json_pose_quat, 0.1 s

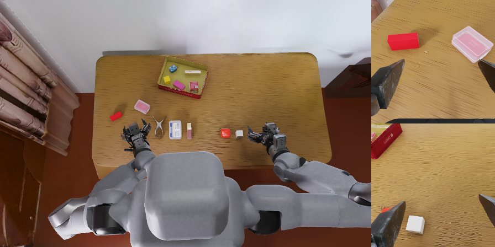R 376 -333 153, 75 15 -65, 20 -98 0, 87. L 420 248 87, 77 32 -56, 37 -93 -1, 87. Camera -11 1 1405, 31 0 -95, -2 -100 0
{"right": {"position": [0.376, -0.333, 0.153], "rotation": [0.043, -0.903, -0.092, -0.418], "gripper": 0.087}, "left": {"position": [0.420, 0.248, 0.087], "rotation": [0.094, -0.867, -0.166, -0.461], "gripper": 0.087}}

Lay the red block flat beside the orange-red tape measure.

{"right": {"gripper": 0.088}, "left": {"position": [0.427, 0.299, 0.086], "rotation": [0.116, -0.850, -0.199, -0.473], "gripper": 0.088}}
